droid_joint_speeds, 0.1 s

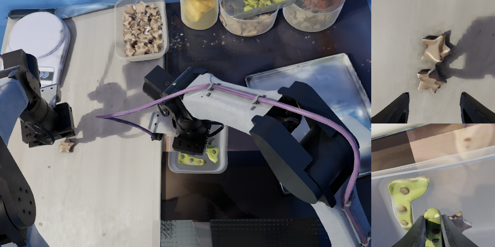R joints 39 125 89 -54 0 -30, 314 4 34, -1 0 -100, 93 -36 -1, 14. L joints 8 115 81 -54 0 1, 370 299 66, 2 0 -100, 11 -99 0, 47. Camera -1 8 860, 41 1 -91, -14 -99 -8

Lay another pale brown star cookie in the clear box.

[-0.01, 0.04, -0.02, 0.05, 0.00, -0.01, 0.86, 0.00, 0.04, -0.05, 0.10, 0.00, -0.03, 0.48]
